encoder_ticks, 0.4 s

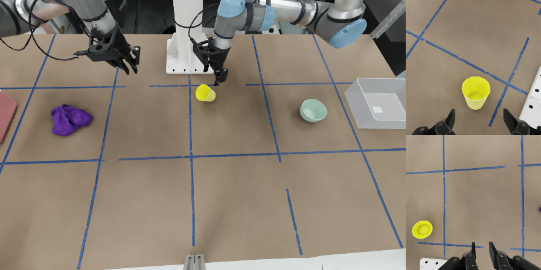R joints 37 -69 133 -108 117 66, 338 -215 266, 0 13 -99, -1 -99 -13, 29. L joints -18 -119 -119 -87 -99 -17, 284 93 151, 7 -15 -99, -89 -46 0, 87. Camera 853 1 800, -41 6 -91, 6 100 4
2470,1262,3560,816,3381,2801,29,1840,696,693,1058,920,1858,87

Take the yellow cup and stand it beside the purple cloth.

2470,1262,3560,816,3381,2801,28,1848,688,784,973,933,1854,87
